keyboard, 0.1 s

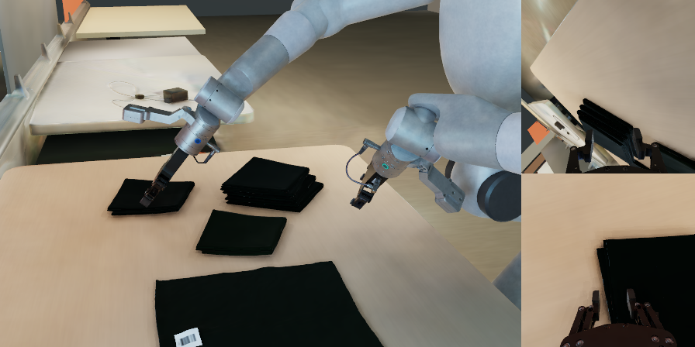R -232 501 1094, -60 80 3, 4 -1 100, 34. L 198 458 1023, -17 68 71, -41 61 -68, 50. Camera 545, 0 38 92, 100 0 0

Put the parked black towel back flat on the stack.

R> d16 r15 s5 l1
